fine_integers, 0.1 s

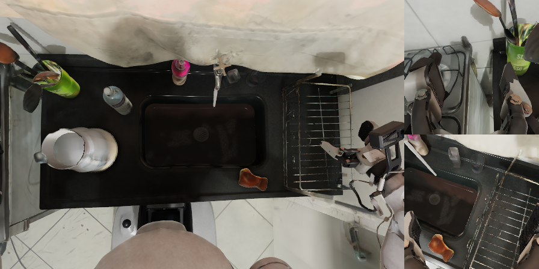R 361 -447 533, 76 31 -57, 37 -93 -1, 121. L 379 461 429, 96 13 -23, 8 -97 -21, 65. Camera 306 -8 1079, 8 -14 -99, -1 -99 14
36095,-44654,53290,-25894,-4961,-13425,12060,37921,46052,42915,-23018,952,-17920,6482

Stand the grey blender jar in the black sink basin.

36095,-44654,53290,-25894,-4961,-13425,12060,35320,46307,39941,-22188,680,-18511,5694
